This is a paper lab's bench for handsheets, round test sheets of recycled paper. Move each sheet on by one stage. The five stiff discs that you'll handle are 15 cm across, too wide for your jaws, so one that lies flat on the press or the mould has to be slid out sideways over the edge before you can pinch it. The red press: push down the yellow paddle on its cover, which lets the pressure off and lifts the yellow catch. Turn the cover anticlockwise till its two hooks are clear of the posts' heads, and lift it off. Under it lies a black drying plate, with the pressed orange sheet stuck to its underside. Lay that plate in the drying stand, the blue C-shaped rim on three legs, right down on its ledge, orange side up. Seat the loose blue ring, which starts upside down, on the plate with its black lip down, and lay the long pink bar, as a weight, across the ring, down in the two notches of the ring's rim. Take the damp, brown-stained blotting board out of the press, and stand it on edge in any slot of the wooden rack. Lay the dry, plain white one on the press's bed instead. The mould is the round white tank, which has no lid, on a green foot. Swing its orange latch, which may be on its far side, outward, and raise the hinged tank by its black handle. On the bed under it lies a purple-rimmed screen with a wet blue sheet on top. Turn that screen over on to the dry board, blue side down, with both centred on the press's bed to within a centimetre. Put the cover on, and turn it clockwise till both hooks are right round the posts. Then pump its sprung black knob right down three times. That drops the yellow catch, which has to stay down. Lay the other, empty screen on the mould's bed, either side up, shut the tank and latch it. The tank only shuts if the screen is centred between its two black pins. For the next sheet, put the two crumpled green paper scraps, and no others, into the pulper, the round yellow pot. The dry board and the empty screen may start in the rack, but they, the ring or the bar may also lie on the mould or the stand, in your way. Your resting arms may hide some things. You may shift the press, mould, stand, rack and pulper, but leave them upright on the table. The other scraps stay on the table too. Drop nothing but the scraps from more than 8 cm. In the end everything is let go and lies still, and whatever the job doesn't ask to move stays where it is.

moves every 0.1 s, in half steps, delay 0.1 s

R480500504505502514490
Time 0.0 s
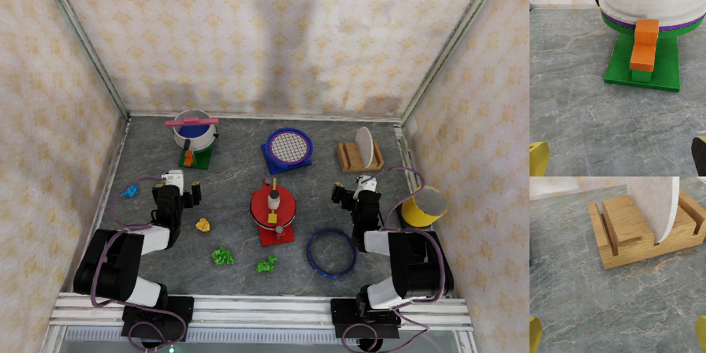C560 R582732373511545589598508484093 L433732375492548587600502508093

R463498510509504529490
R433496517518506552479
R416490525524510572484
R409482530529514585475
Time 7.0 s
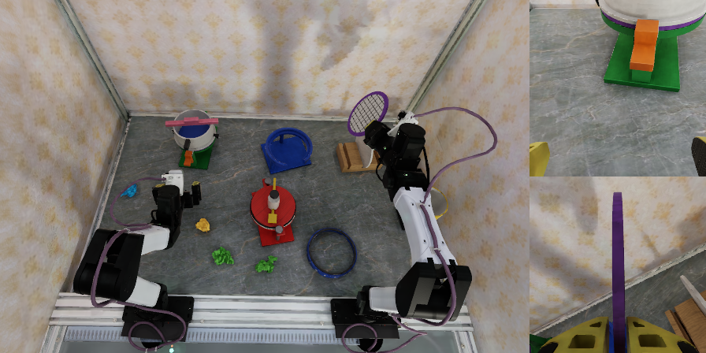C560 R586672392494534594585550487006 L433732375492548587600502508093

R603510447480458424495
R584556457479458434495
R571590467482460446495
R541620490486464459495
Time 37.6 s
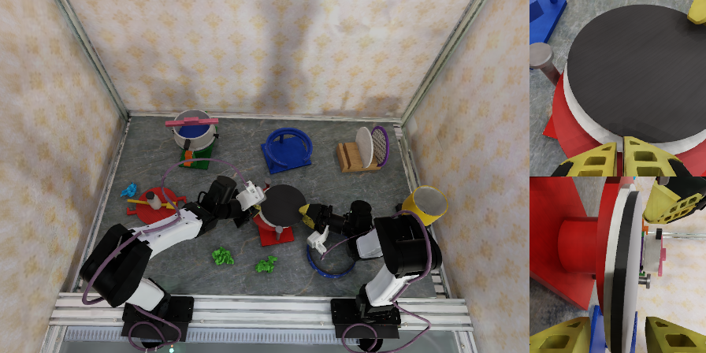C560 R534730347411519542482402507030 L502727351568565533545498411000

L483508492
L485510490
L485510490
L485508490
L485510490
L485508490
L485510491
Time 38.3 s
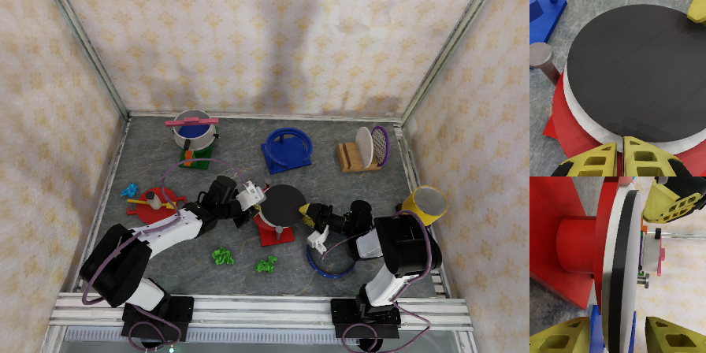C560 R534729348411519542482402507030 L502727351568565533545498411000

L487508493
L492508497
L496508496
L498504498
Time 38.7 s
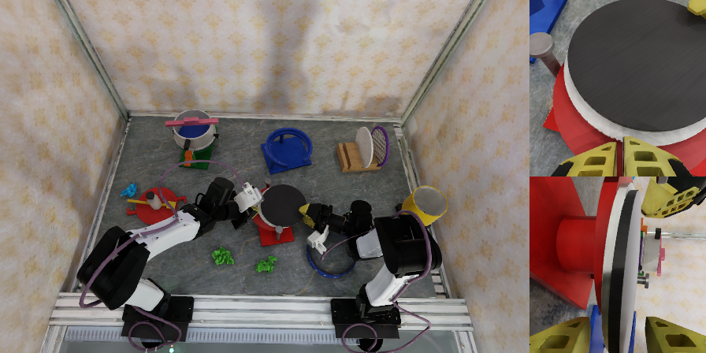C560 R534729348411519542482402507030 L500728350567566533546498411000

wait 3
R508500501 L504498502
R516500502 L508496499
R524500503 L514496501502502500500
R530502501 L519496506
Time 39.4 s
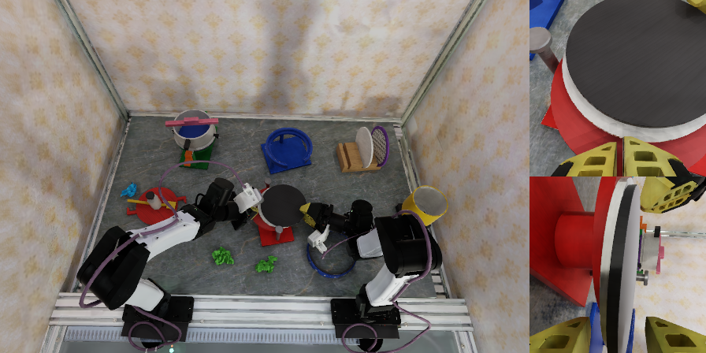C560 R535729349412518543483402506030 L500729350567566533546497411000

R528504497 L527496507502504500500
R523502494 L537496510
R513502491498494500500 L542496514502506500500
R505500487498494500500 L544498516502506500500
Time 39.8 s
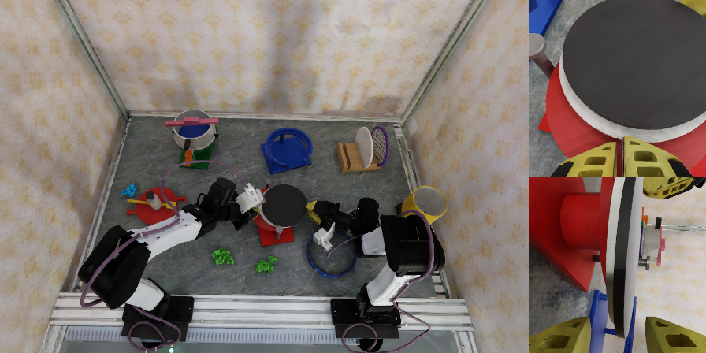C560 R539729350412519544482402507030 L502728350568566532545498411000

R501498488498494500500 L538500514
R501498490 L535504512500504500500
R501496490 L527506509
R501494492 L521506508
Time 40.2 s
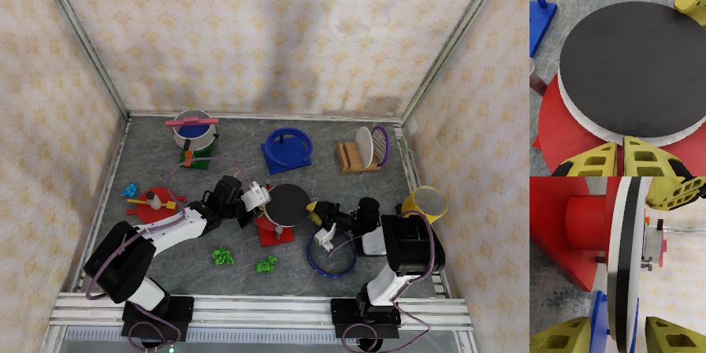C560 R540730350412519543482402508030 L506728351569566531543498410000

R501492494 L511504509
R499494494 L505502510500498500500
R500496496 L501502508
L499500506
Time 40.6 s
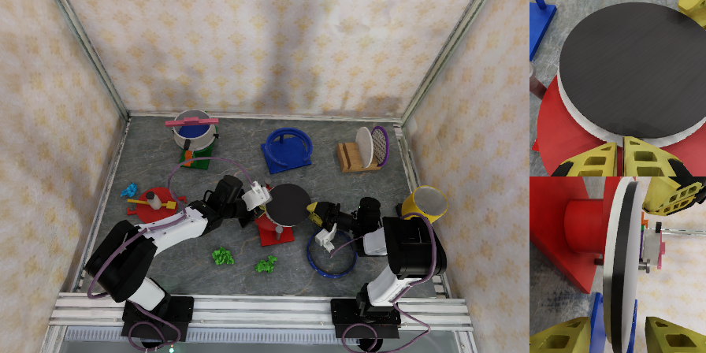C560 R540729349411519542482402507030 L506728351569566531542498409000

L499500506
hold
hold
hold
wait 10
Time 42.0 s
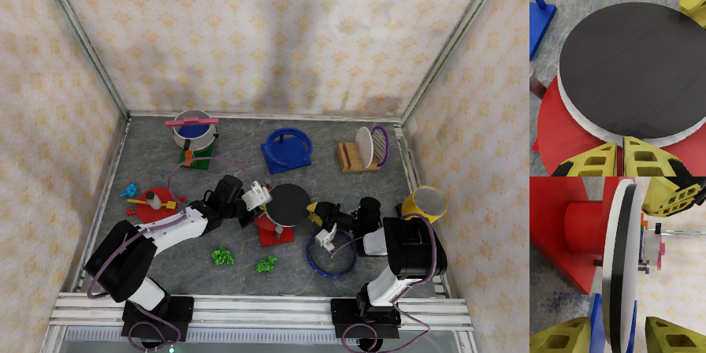C560 R540729349411519542482402507030 L506728351569566531542498409000

hold
hold
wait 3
R504500500500500504500 L500500500
R508498501503500506500 L498500500
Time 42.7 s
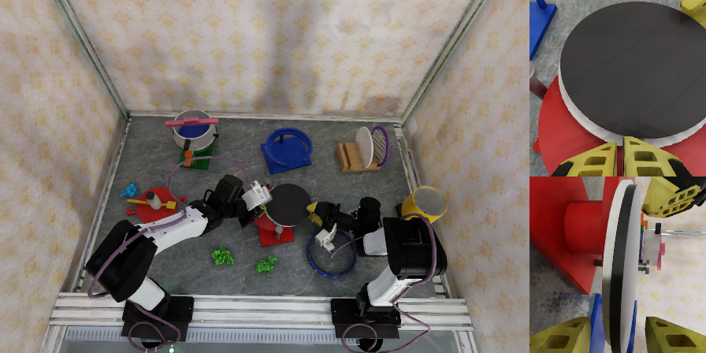C560 R540729349411519542482402507030 L506728351569566531543498410000

R510498499503498510500 L496502500
R510502495501496512500 L494504499500498500500
R507504491499496514500 L494506499
R507500491499496514500 L498508496
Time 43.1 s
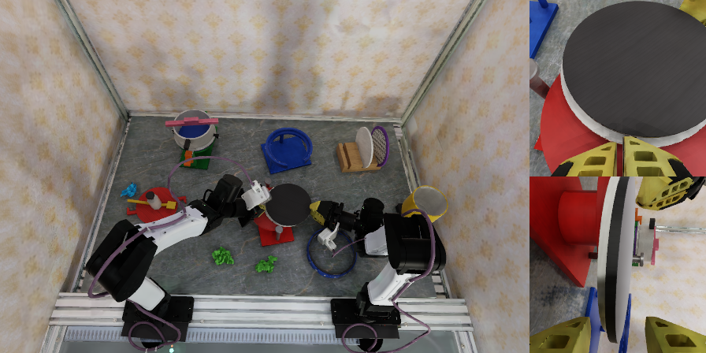C560 R542728350411515544486401504030 L506728351568566531543498410000

R501498492501494510500 L498508496
R499498494501496506500 L498508496
R497502494498496504500 L496508496
R497508494496496502500 L498508496
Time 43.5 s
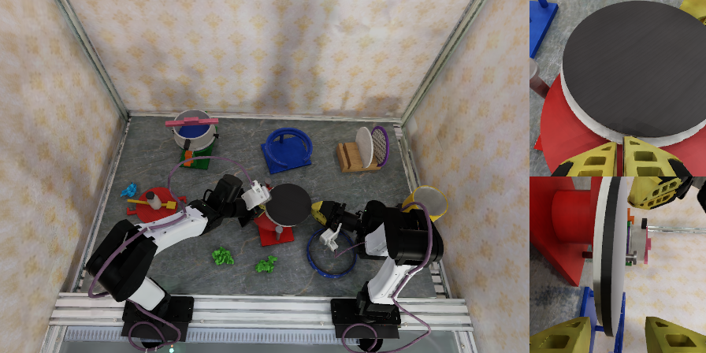C560 R543727350410510543489401502030 L506728351568566531543498410000

R497510494494496503500 L498506496
R497512494494498503500 L496508496
R498510496494498503500 L496506496
R500508498 L495506494
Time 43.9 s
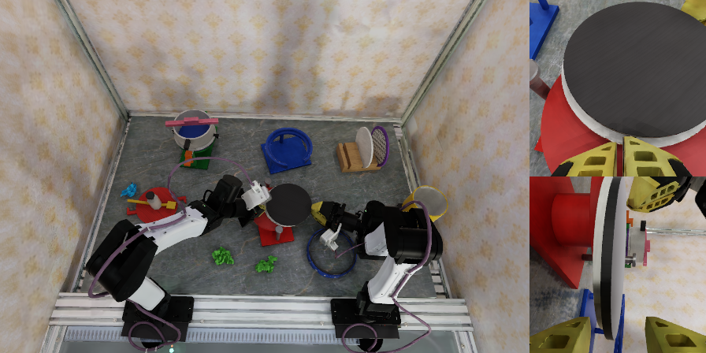C560 R543727349410510542490401502030 L506728352569565532543499410000

L495506494
L495506494
L495506494
L495506494
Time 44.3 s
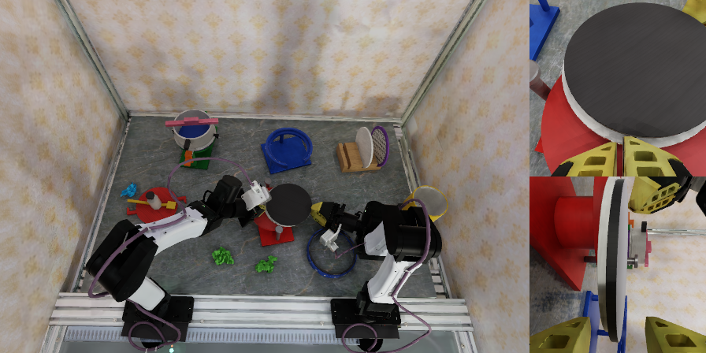C560 R543728349410510541491400504030 L506728352569565532543499410000

L495506494
L495506494
L495506494
R500496500 L498502496
R500492500 L500498496
R500490500 L502494496500500500500
R500486500 L504490496
R500486500 L502490498
R500486500 L502490498
R500490500 L502490498
R500490500 L504490498
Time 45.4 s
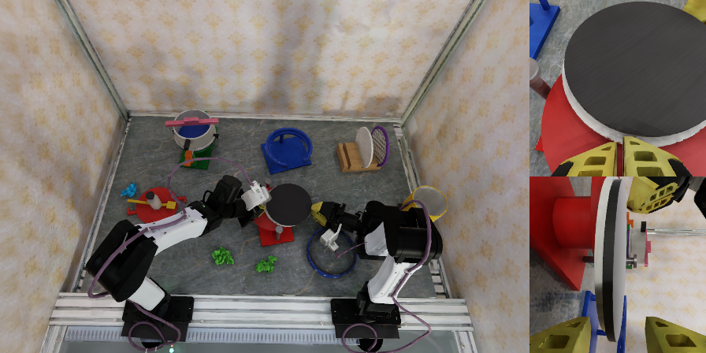C560 R543727349409510541491400504030 L506728352569565532543499410000

R500492500 L504490498
R500496500 L504488498
L504488500
L508480503504502496500
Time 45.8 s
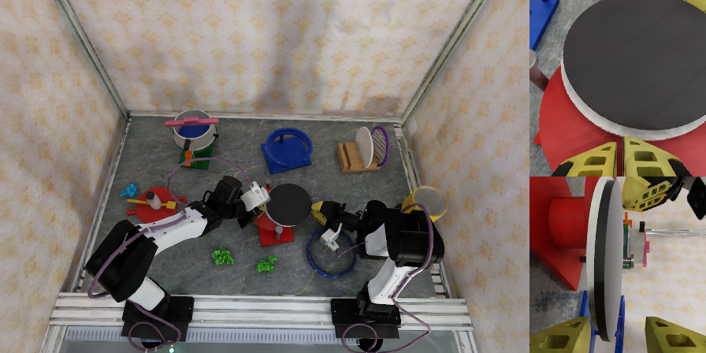C560 R543726349409510541491400504030 L505729351567567532544498410000

L508480503504502496500
L509482505506502495500
L509482505506502495500
L509482507506502495500
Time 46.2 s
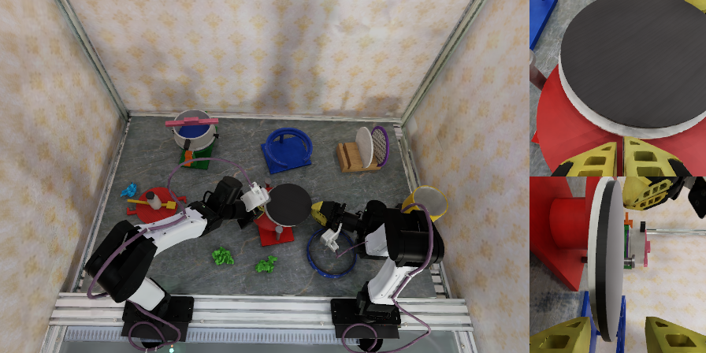C560 R543727349409510541491401504030 L505729350567567531544498410000

L509482507506502495500
L507484507506502495500
L507484507506502495500
L507486507504502496500
L507486507
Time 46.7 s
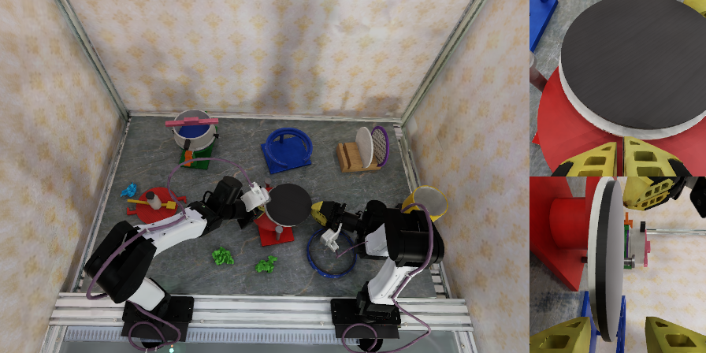C560 R543727349409510541491401504030 L505728350567567531544498410000

L507488507
L505492506
L504496502
hold
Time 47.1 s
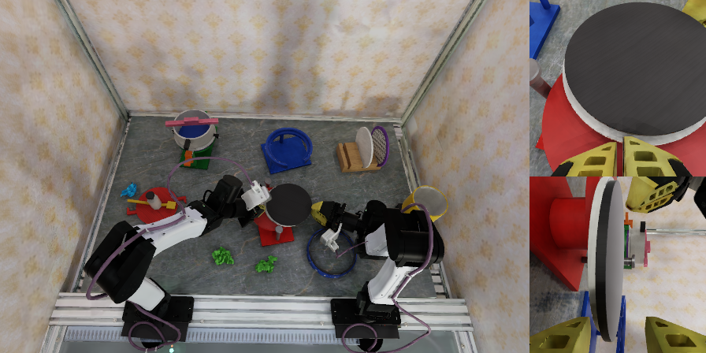C560 R543727349409510541491401504030 L506727351568566532544499410000

hold
hold
hold
hold
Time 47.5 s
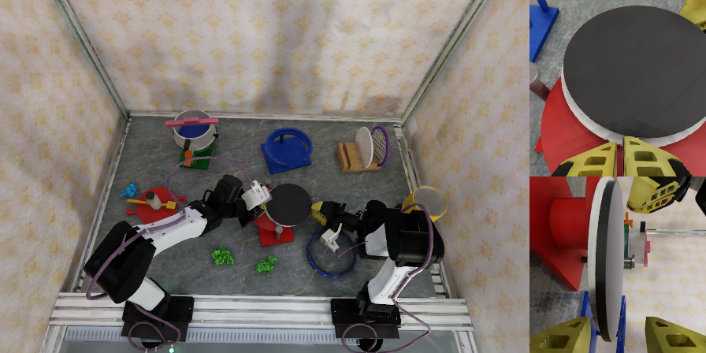C560 R543727349409510541491401504030 L507726351569565532543498410000

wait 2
R500498502
R498496502 L502502500
R498496502 L504502502
R500494502 L504502502
R492494501 L504504502
R486496499 L506508499
R480498498 L506510499498502502500
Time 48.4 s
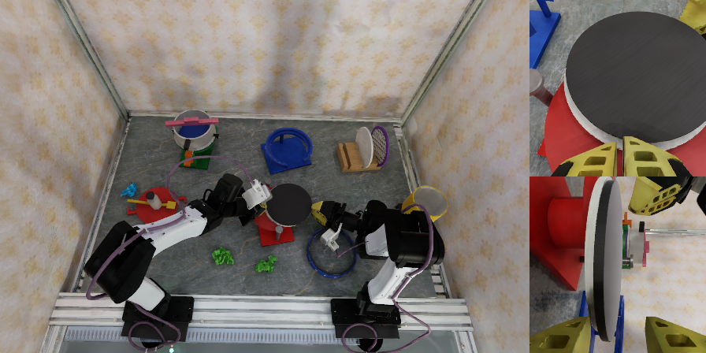C560 R543726349409510541491400504030 L507725352570564532543499410000

R476498498 L508512499
R474500499 L508514499
R476502498 L508518497
R478504498 L508520495
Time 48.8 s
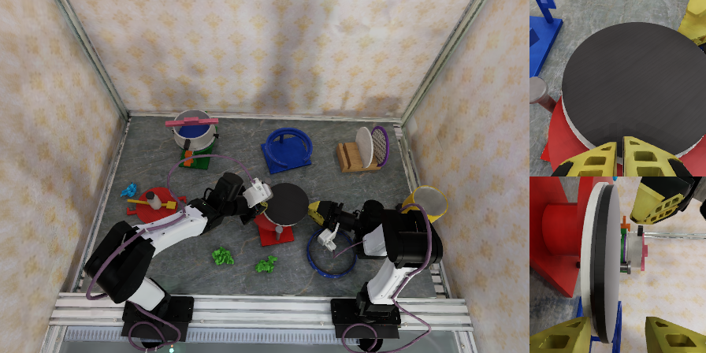C560 R540725349409509540491400502030 L508724352570563533543500410000

R480506498496506500500 L506522495496502504500
R486508497494506501500 L504522496
R492510499494504501500 L502524496
R496510500494504501500 L502522496
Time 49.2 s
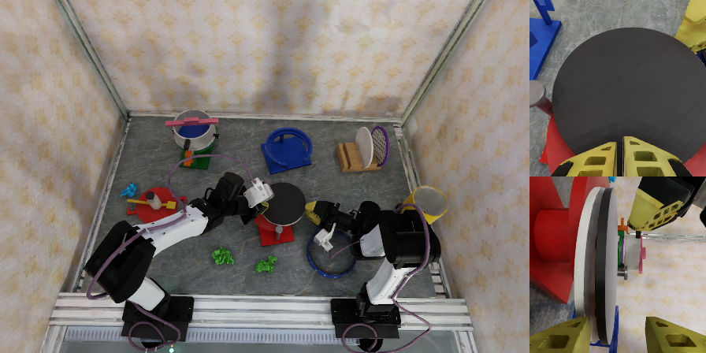C560 R537724348409509540491400501030 L508724352570563533542500409000

R496510498494504501500 L502522496
R496510498494504499500 L500520496
R496510498494504499500 L500512498
R496510498 L498506498
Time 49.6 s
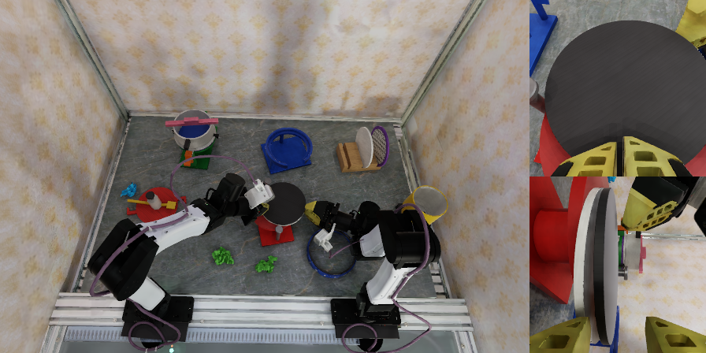C560 R537724348409509541491400502030 L509726352570564531542499409000

R496510498 L498508498
R498510498 L498508498
R498510498 L498508498
R500510498 L498508498
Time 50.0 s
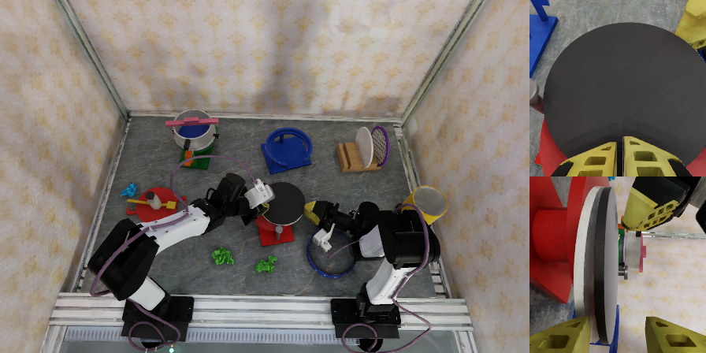C560 R537725348410509542491400501030 L509726352570564532542499409000

R500510496 L498506498
R500508498 L496508496
R500510496 L498506496
R500508498 L498506496
R500508498 L498506496
R500508498 L496506498
R500508498 L496506496
R500508498 L498506496
R500508498 L498506498
R500508498 L496506498
R500508498 L496506498
R500508498 L498506498
R500508498 L498506498
R500508498 L498506498
R500508498 L498506498
R500508498 L498506498
R500508498 L498506498
R500508498 L498506498
R498504498 L498506498
R498500498 L498506498
R494496499 L498504498
R492490499 L498504498
R488488499 L498504498
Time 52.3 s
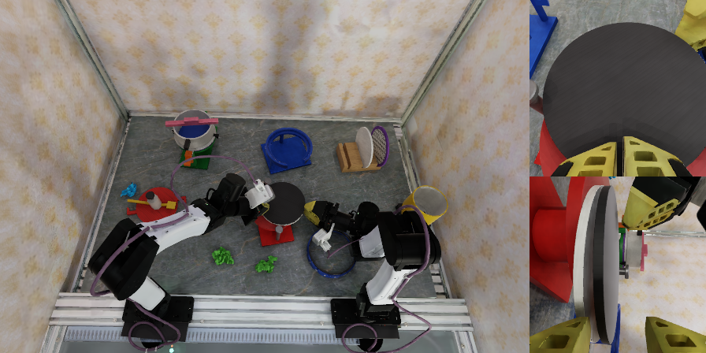C560 R537725349410510543490401503030 L509726352570564532542499409000

R482484500 L498504498
R478484502 L498504498
R474484503502494502500 L498506496
R474482503504494504500 L498506496
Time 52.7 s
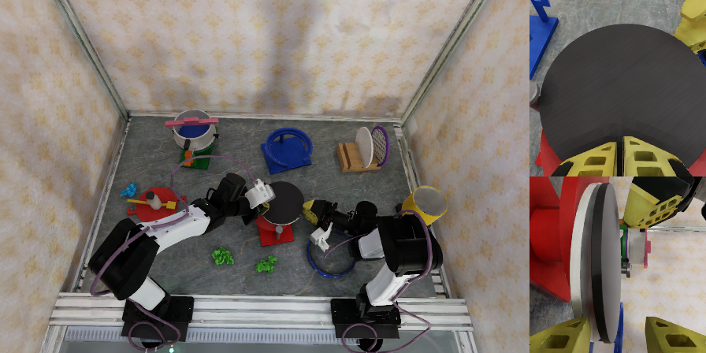C560 R535724349411512545490401506030 L509726352570564532542500409000

R474482503504492504500 L496506496
R476482502504492504500 L496506496
R480484502504492502500 L496506496
R482484502506492501500 L495506494
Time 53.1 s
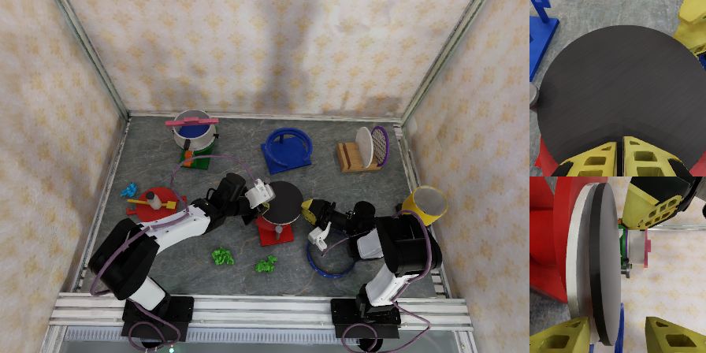C560 R534724349412512546490401507030 L509725352570564532542500409000

R482484500506490501500 L495506494
R482484500506490501500 L495506494
R482484500506490501500 L495506494
R482484500506490501500 L495506494
R482484500506490501500 L496506496
R482484500506490501500 L496506496
R482484500506490501500 L498506496
R488488501506490501500 L498504496
R496490500506490501500 L498502496
R502494500504490502500 L498502496
R508498497504490502500 L498500496
R514502495504490502500
R515506492506490501500
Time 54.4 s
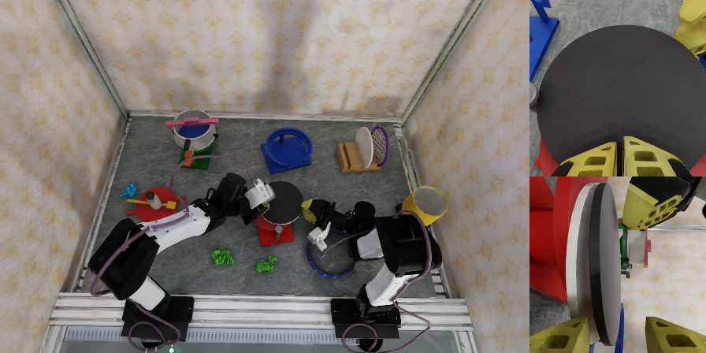C560 R535724349412512545490401507030 L509725352570564532542500409000

R516510498506490501500
R514510503508492499500
R515510507508494499500 L498490500502500498500
R513508509508494499500 L498480500
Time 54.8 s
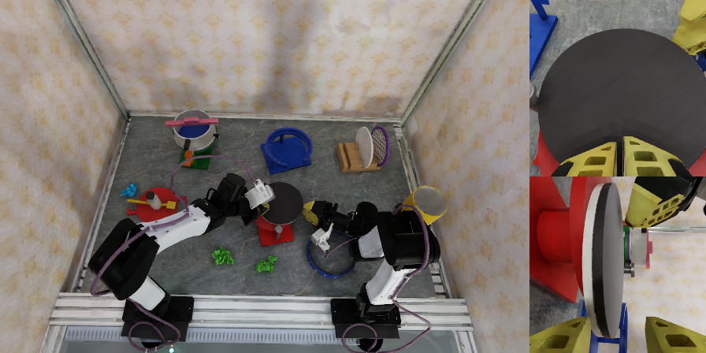C560 R536727349411512544491401508030 L509726352570564532542499409000

R511496509510494501500 L498470502505500493500
R507486507514492501500 L498462502507500493500
R505482508516492500500 L498464502509500493500
R505480508516492500500 L500466504509500493500
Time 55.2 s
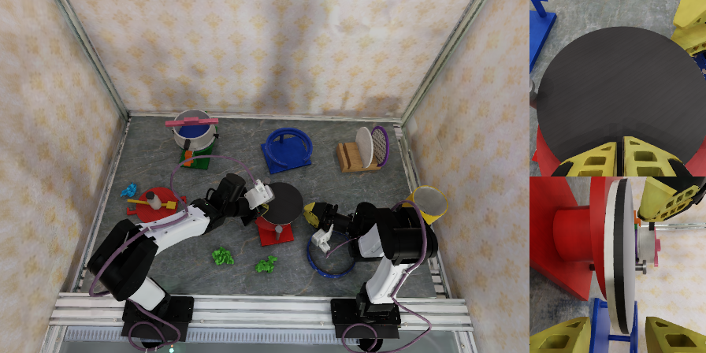C560 R537729349411514544490401511030 L508726351569565531542499409000

R505480510516492500500 L503466508509500491500
R505480510514492501500 L503466510509500491500
R505484506512494501500 L489466513509496491500
R500492500508496501500 L477468514509492491500
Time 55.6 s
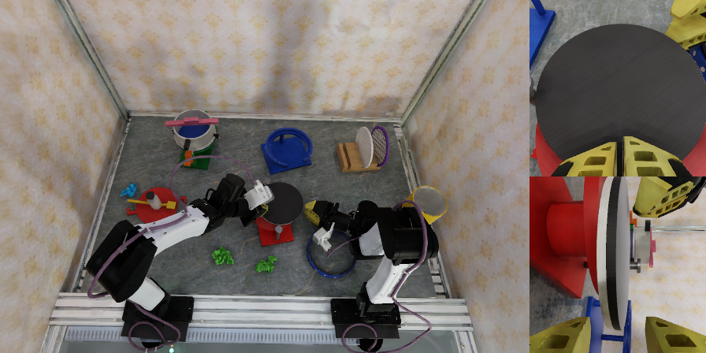C560 R538728350410512543490401507030 L508726351569566531542499409000

R500496498 L461472516509488493500
L448474521509484493500
L448484525507484493500
L454492525506484495500
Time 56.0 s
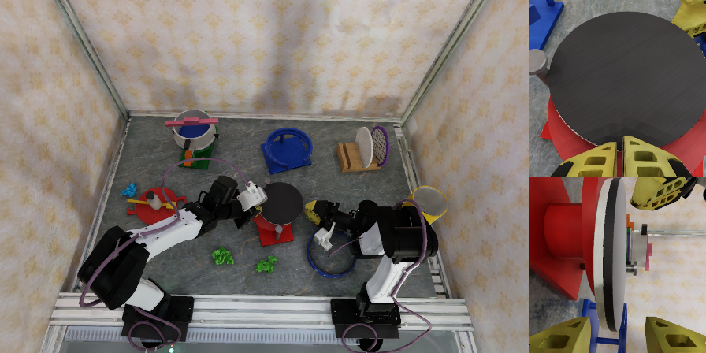C560 R538727350409510541491401505030 L501727350567566533546498411000

L477492527506490495500
L493482527509494493500
L497482524510494495500
L498482524510496495500
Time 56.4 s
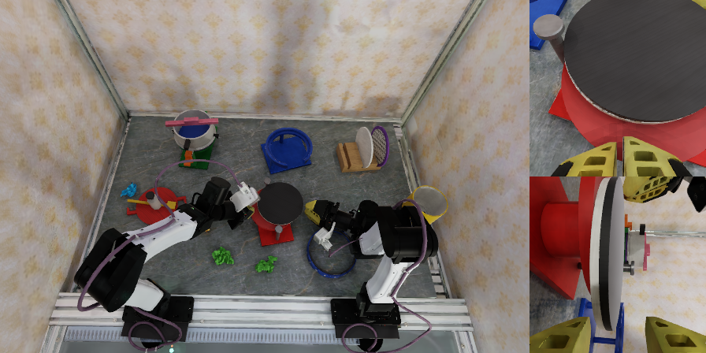C560 R538727350409510541491400503030 L497729350565568534549496413000

L498482524510496495500
L500482524510496495500
L500482524510496495500
L498480524510496495500
L500482522510496495500
L506482517510498495500
L509482513510500495500
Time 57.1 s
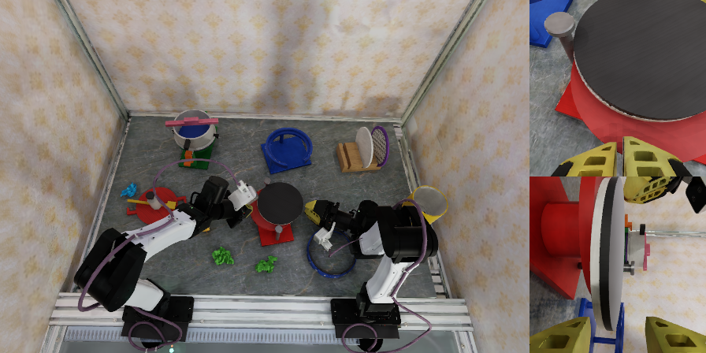C560 R538727350409510541491400503030 L496729352564568535551497414000

L509482511510500495500
L509484509508500495500
L507488505506500495500
L504492504
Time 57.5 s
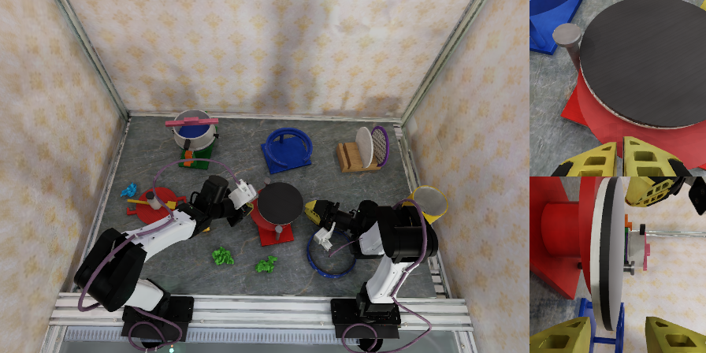C560 R538727350409510541491400503030 L496728353565566538551498414000

L502496500
hold
hold
hold
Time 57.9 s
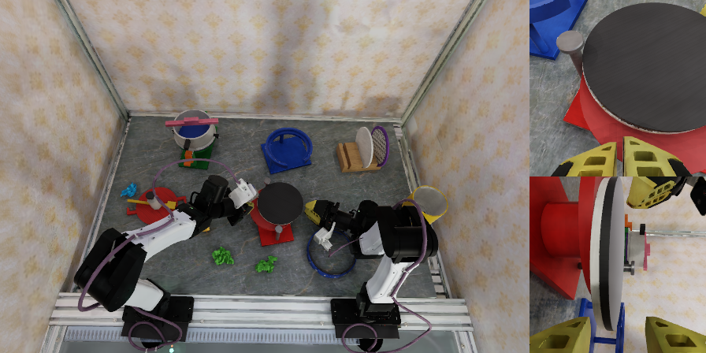C560 R538727350409510541491400504030 L497727354566565538551499414000

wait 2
R500502498 L506500499498502500500
R500504498 L512500497
R500504498 L518500498498504500500
L522500502
L528500503498506500500
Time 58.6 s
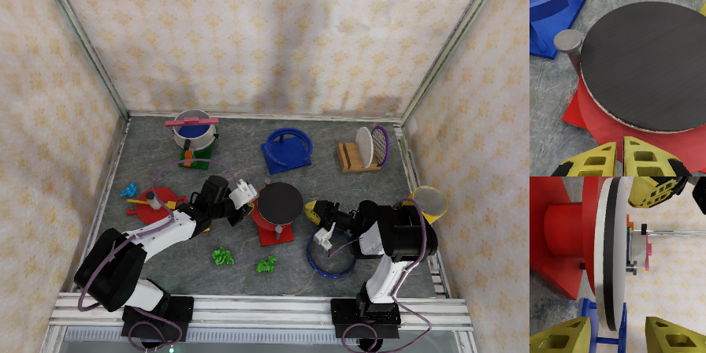C560 R538727350410510541491401505030 L497727353566565538550499414000

L533498507498506500500
L537492512500506500500
L539488512502506498500
L539490512500506500500
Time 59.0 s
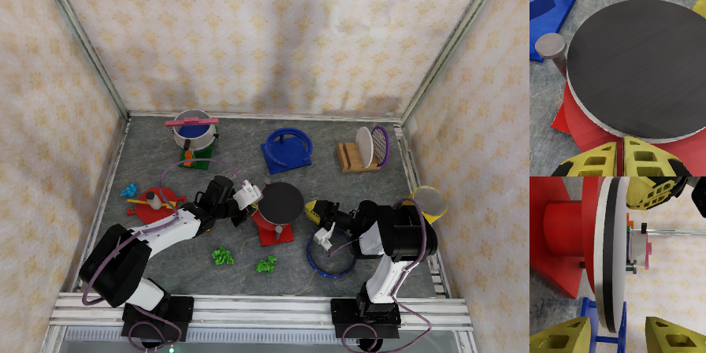C560 R538727350410510542491401504030 L500728353567566535548499412000

L539494510500506500500
L537496508500506500500
L533500507498506500500
L523500506
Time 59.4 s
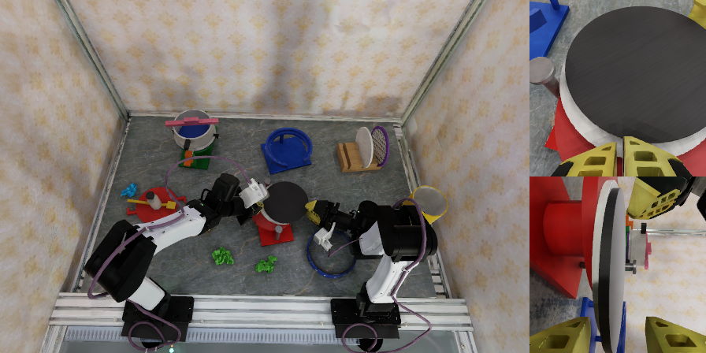C560 R538727350410510542491401504030 L505727353568565534545499411000

L519498506
L515498505
L515498505
L515498505
L515498505
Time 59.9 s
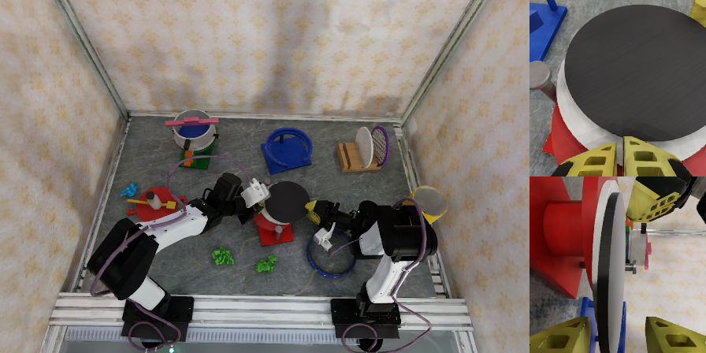C560 R538727350410510542491401504030 L506727354568565534545499411000

L510500503
L504502500
L500504498
L500504496
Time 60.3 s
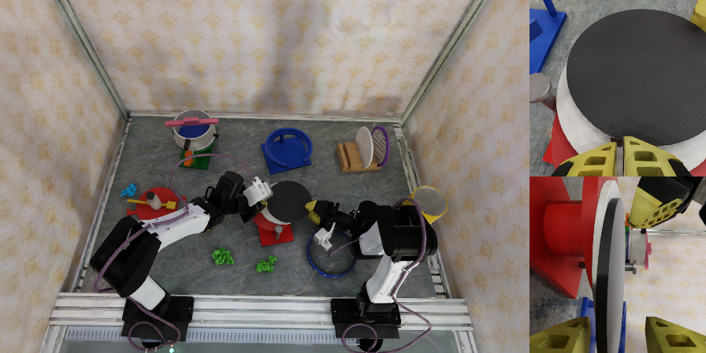C560 R538727350410510542491401504030 L507727355569564533544499410000

L500504496
L500504496
L500504496
hold
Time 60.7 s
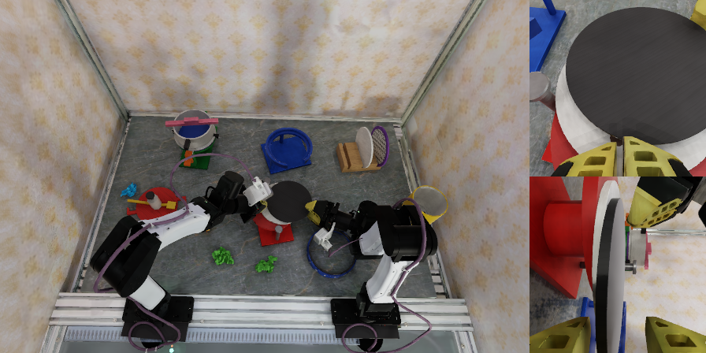C560 R538727350410510542491401504030 L507727355568565533544499410000

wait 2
R500496502 L494494501500498500500
R502494504 L490490503502498498500
R502490504 L480478500506496495500
R505488506 L472464499508494495500
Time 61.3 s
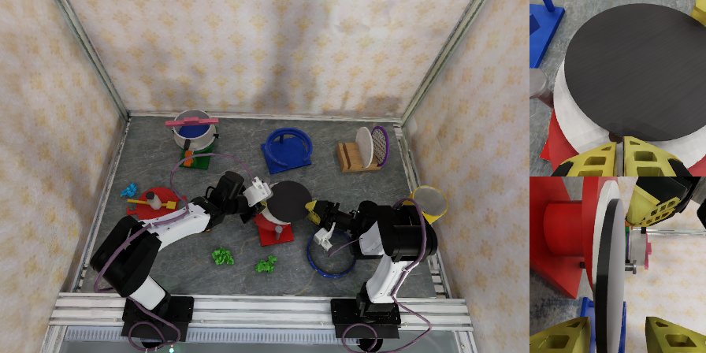C560 R538727350410510542491401504030 L507727354568566532544499410000

R505488506500500500470 L471458493509494493500
R505486506502500500470 L467456491509494493500
R503486506502498500488 L471472495508494495500
R502492504500500500495 L476486497504496498500
